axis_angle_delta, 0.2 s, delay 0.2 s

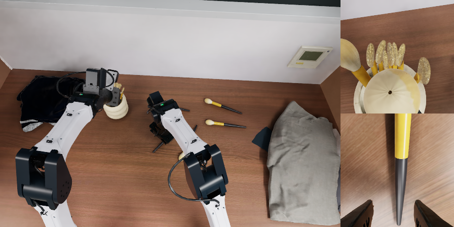R 410 -16 47, 1 5 -100, -64 -77 -5, 39. L 548 195 154, 65 -6 -76, -14 -99 -3, 13. Camera 65 -45 903, 47 0 -88, 5 -100 2

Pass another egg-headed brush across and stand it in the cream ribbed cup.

right position: -0.2 -0.6 -2.8; rotation: -0.95 0.22 -0.21 3.1; gripper: 3.9
left position: -0.6 -0.4 -1.1; rotation: -0.11 -0.15 -0.98 0.8; gripper: 0.9
